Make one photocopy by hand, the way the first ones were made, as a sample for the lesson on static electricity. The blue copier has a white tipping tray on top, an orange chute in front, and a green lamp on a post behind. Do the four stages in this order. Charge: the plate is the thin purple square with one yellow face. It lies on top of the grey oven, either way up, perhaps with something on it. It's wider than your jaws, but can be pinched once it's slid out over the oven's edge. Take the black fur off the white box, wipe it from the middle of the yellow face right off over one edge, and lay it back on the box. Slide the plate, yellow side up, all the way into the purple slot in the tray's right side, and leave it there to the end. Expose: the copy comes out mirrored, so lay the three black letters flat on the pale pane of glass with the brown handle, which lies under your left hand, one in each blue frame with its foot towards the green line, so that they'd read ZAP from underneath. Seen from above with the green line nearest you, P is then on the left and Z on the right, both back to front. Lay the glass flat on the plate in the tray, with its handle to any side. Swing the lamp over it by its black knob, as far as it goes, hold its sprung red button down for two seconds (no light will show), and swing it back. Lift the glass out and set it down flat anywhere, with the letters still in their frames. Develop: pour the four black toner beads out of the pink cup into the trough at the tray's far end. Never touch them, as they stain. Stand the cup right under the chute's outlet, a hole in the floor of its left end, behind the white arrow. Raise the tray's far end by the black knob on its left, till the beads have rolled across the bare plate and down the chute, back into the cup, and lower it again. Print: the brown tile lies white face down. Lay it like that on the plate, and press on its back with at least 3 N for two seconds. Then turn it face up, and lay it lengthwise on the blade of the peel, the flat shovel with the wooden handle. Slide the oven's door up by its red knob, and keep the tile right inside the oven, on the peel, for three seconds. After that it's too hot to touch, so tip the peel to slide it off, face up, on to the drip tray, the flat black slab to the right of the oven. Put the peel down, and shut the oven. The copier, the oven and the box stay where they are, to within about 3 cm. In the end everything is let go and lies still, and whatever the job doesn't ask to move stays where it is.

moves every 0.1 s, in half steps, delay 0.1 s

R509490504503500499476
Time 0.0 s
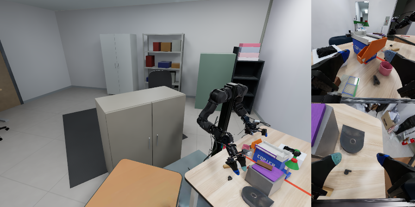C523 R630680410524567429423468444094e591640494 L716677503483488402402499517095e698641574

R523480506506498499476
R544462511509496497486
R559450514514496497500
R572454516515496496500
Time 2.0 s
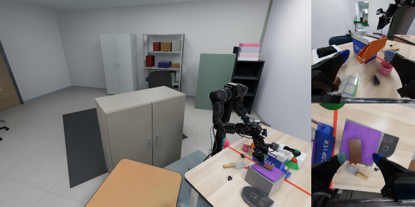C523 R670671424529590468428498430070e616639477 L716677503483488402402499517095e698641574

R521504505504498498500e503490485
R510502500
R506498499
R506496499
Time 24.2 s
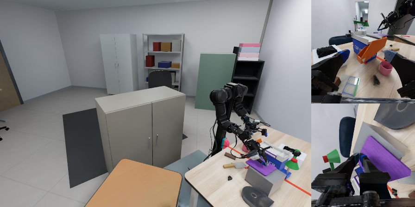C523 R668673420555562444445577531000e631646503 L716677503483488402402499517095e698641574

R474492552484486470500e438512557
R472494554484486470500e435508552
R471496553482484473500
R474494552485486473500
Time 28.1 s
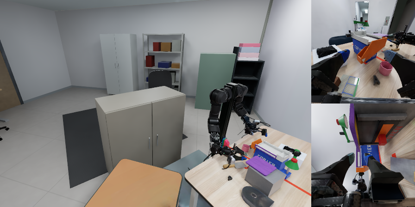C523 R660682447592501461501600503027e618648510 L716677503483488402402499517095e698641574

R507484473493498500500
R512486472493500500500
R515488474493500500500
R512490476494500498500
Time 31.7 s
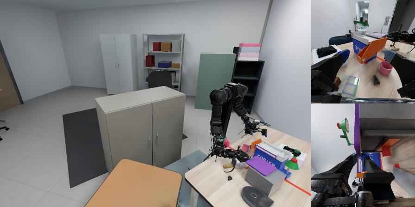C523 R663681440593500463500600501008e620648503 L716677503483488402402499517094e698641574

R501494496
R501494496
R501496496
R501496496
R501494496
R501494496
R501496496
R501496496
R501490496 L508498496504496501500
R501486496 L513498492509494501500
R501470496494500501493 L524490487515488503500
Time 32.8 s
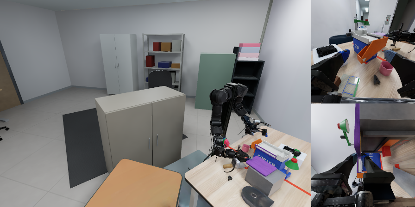C523 R663680439593500463500600501008e620648504 L717677502485491402401498515094e697641575

R501456498493498500493 L531490483519486504500
R498444503479496505493 L540482477522482503500e508478530
R496438509469492510493 L545482473525480505500e516474530
R498440513463490511493 L537484472530484506500
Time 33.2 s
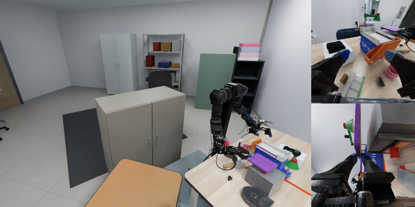C523 R663671440594500465497600491008e620648508 L726676498499509400400493500094e696639580

R498442513462492513493e468500522 L537486472530482506500
R499464509436496522493e460500516 L544482472525480505500
R499484504411498533493 L544484472525480505500e521492498
R500492500441498518493 L525488481513488502500e522490500
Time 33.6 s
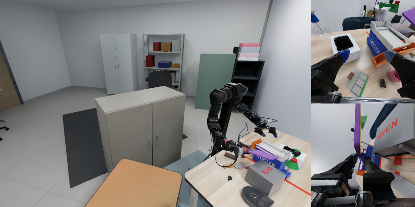C523 R662664439593501464482588456008e609646508 L735675493513532406402488482094e698637581

R505502528431488523493e300406381 L523488477514490500500
R506516541410486532493e381426412 L532502476525484505500
R497510537389488537493 L543494466525480505500
R496500527382490537493 L541498465525480505500
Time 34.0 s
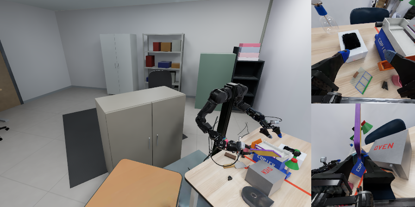C523 R663665441595503468470547417008e587638498 L742675489523547415405491469094e703637577

R499490512392496530493e479478471 L538506466527480507500
R500486500402498525493e475474463 L538508466527482507500
R504494505402494532493 L543512466527480507500
R507490500406498527493 L543514469529478508500
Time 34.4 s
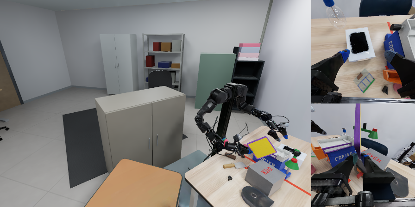C523 R662666442595502468470469410008e584635495 L751677483532564430411495454094e708639566

R506490502411498526493 L539512469527480507500
R503488499424498522493 L535510473524484504500
R504490498441498515493 L525510481518488505500
R504492498430500520493 L512506489508494503500
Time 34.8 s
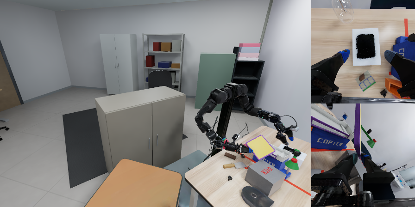C523 R662665443595501468481421441008e584635494 L758679478537576447418500443094e712639555

R504492498413500527493 L503504495
R503500499434492518493
R504502498458486508493
R505510493474490506493
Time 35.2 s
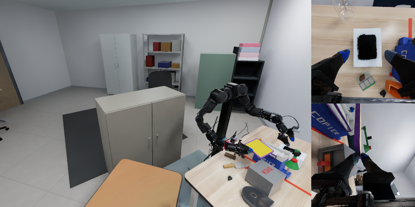C523 R662666443596501473496401484008e585635492 L759679478537577448419500442094e712639552

R507512493486494503493
R509510494490496500493e525518503
R509508494487496501493e525518505
R507504490488498499493
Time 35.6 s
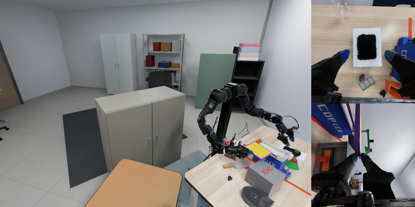C523 R663670443597502477500400493008e588637491 L759680478537577448418500442094e712639552

R506504487488498499493
R506500492493498500493
R505496496
R506494499e508506506
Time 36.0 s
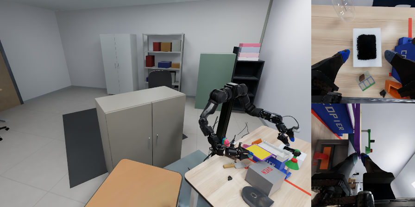C523 R663672441597501478501400498008e591639491 L759680478537577448418500442094e712639552

R506494499e508506506
R502494497
R501496498
R501494498
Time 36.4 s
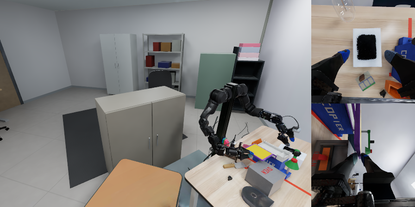C523 R663671441598501478501400498008e592639491 L759679478537577448418500442094e712639552

R503494499
R501496498
R501496498
R502496497
R502494497
R503494499
R503494499
R504494498
R504494498 L502504497
R503494499 L506510492
R503496499 L510520482
R503494499 L512526479501498498500
R504494498 L506520487
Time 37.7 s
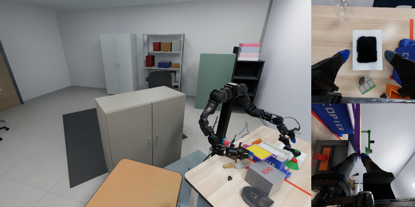C523 R663671441598501478501400498008e592639491 L761682475538576448419501441094e712639549

R504494498 L503520495
R503494499 L506518495
R503496499 L503520495
R503494499 L502516497
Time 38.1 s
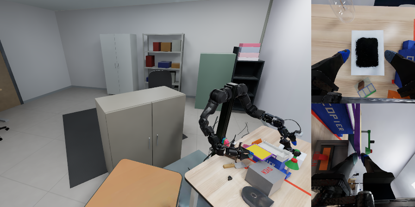C523 R663671441598501478501400498008e592639491 L762686473539576448419501441094e712639546

R502494497 L501514498
R501494498 L501514498
R502494497 L498516499
R502494497 L499516502
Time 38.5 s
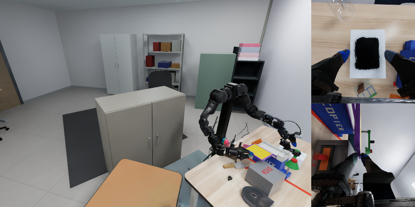C523 R663671441598501478501400498008e592639491 L762689473539576448419501441094e712639544

R502496497 L499508502
R501496498
R503494499
R504494498
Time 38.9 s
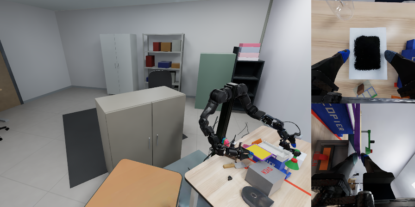C523 R663671441598501479501400498008e592639491 L762690473539577448419501441094e712639544

R504494498
R503494499
R503494499
R503494499
R503494499
R504494498
R503494499
R503494499
R503494499
R503494499 L500502500500498500494
R501496498 L500502500500498500494
R501496498 L498500499499500502488
R501498496 L500500500499500502488
R499498497 L502500501500500500488
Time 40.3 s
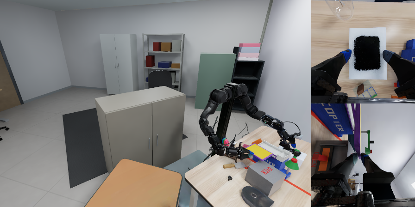C523 R664671442598501479501400498008e592639491 L762690473538577448419501441080e712639544

L500500500500500500488
R501496498 L500500500500498500488
R502496497 L502500501500498500488
R502496497 L502500501500498500488
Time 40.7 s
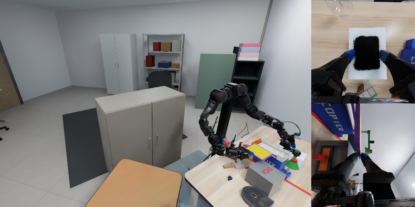C523 R664671442598501479501400498008e592639491 L761690473538577448419501442065e712639544

R501498498 L502500501500498500488
L502500501500498500494
L502500501500498500494
L502500501500498500494
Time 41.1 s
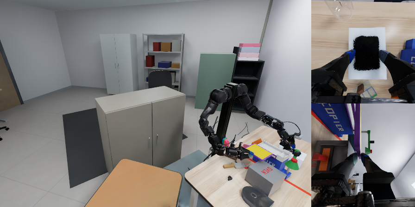C523 R664671442598501479501400498008e592639491 L761690473538577448419501441065e712639544

L502500501500500500504
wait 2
L500496500
L500490500
L498472499
L499454497
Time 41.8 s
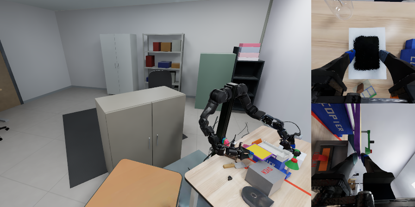C523 R664671442598501479500400498008e592639491 L761689473538577449419501441065e712639544

L474432489496506499500
L445424484497512501500
L423420474497518501500
L419422473498520499500
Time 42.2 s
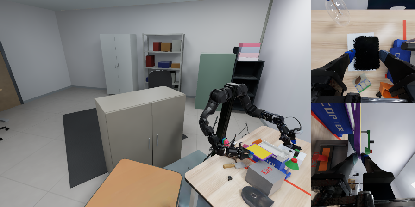C523 R664671442598501479500400498008e592639491 L752674470535577446416500446065e712639547

L421448474499520497500
L426470478501518498500
L428482481502516501500
L422488475499518502500
